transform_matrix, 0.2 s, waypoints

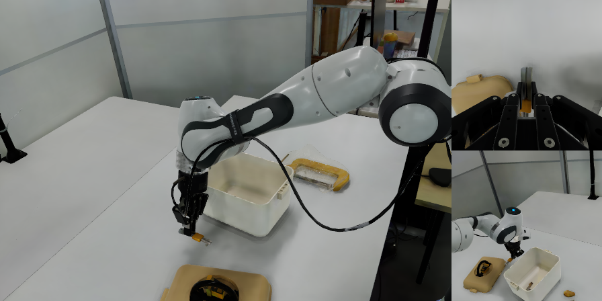R 655 193 75, -3 33 -94, 6 -94 -33, 16. Camera 138 710 787, 49 -67 -55, -83 -55 -7
matrix: 0.998 0.063 -0.030 0.655 0.070 -0.942 0.327 0.193 -0.007 -0.328 -0.945 0.075; gripper: 0.016

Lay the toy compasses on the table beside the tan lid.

matrix: 0.998 0.053 -0.017 0.654 0.055 -0.944 0.326 0.198 0.002 -0.326 -0.945 0.051; gripper: 0.000
